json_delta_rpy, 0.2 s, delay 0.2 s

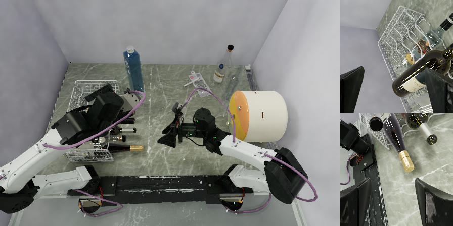R 168 1 168, 15 97 -20, 86 -23 -46, 60. L 236 209 314, 89 -1 -45, -39 -52 -76, 86. Camera -189 1 931, 52 -4 -85, -1 -100 4

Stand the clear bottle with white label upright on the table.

{"right": {"position": {"x": -1.2, "y": 25.3, "z": -9.8}, "rotation": {"roll": 2.9, "pitch": 5.1, "yaw": 3.5}, "grip": 0.70}, "left": {"position": {"x": -17.0, "y": 17.4, "z": -1.3}, "rotation": {"roll": 4.3, "pitch": 4.3, "yaw": -3.6}, "grip": 1.00}}
